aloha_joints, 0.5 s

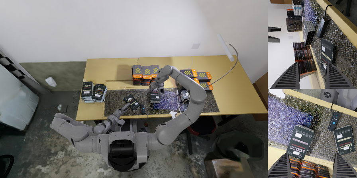R joints 35 -59 -125 -97 -41 62 35, 523 -272 213, 20 6 -98, -29 96 0, 119. L joints 21 56 137 -136 34 56 23, 419 -25 109, 72 -62 -32, -17 28 -94, 73. Camera -170 -43 1379, 53 -3 -85, -5 -100 1
[0.363, 0.983, 2.384, -2.380, 0.599, 0.976, 0.396, 0.61, 0.617, -1.026, -2.184, -1.697, -0.723, 1.089, 0.610, 0.99]

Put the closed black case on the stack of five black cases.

[0.483, 0.916, 2.369, -2.353, 0.636, 1.127, 0.445, 0.61, 0.617, -1.026, -2.184, -1.697, -0.723, 1.089, 0.610, 0.99]
